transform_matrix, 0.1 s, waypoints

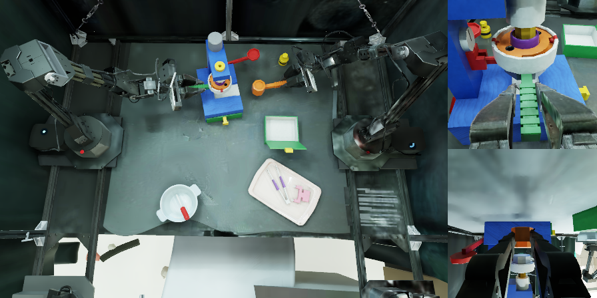R 215 -198 52, -17 82 -55, -98 -20 1, 16. L 161 89 118, 20 -95 -24, -98 -20 0, 16. Camera -300 20 983, 27 -1 -96, 1 -100 1
right matrix: 0.104 -0.981 -0.165 0.215 -0.545 -0.195 0.816 -0.198 -0.832 0.005 -0.555 0.052; gripper: 0.016
left matrix: 0.044 -0.979 0.200 0.161 -0.234 -0.205 -0.950 0.089 0.971 -0.005 -0.238 0.118; gripper: 0.016

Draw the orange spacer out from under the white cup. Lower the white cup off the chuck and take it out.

right matrix: 0.098 -0.982 -0.158 0.211 -0.548 -0.186 0.816 -0.201 -0.831 0.007 -0.556 0.034; gripper: 0.000
left matrix: 0.048 -0.978 0.201 0.161 -0.231 -0.207 -0.951 0.089 0.972 -0.001 -0.236 0.117; gripper: 0.000
